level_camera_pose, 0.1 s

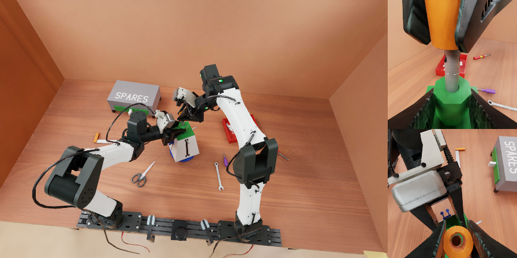R -34 641 485, -73 69 2, 5 2 100, 24. L -33 713 482, 90 19 39, 39 2 -92, 34. Camera 920, 2 83 55, 100 -2 0
R491660371427569502505502600024 L492678370590519539539502408034

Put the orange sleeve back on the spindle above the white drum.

R492662371427568503505501600013 L492679370590520538539501408027
